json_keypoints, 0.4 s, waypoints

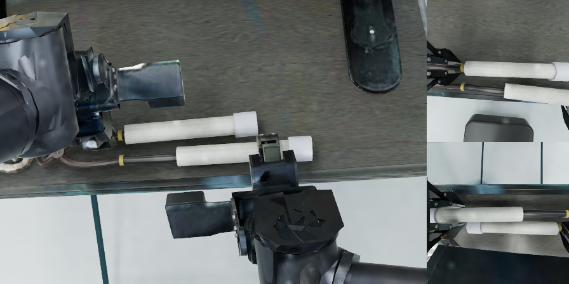R 492 -82 50, 74 -3 -68, 68 5 73, 26. L 534 138 42, 8 -10 -99, -100 -4 -7, 9. Camera 142 11 925, 39 -2 -92, -6 -100 0
{"right": {"points": [403.9, -79.3, 131.2, 476.6, -83.5, 33.1, 507.9, -81.2, 67.1]}, "left": {"points": [524.2, 149.5, 160.6, 519.2, 137.4, 40.5, 547.8, 138.6, 42.6]}}

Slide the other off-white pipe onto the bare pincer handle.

{"right": {"points": [404.7, -54.6, 127.8, 486.1, -57.3, 39.2, 499.7, -56.4, 53.9]}, "left": {"points": [524.2, 149.5, 160.6, 523.5, 137.6, 40.7, 543.4, 138.4, 42.2]}}
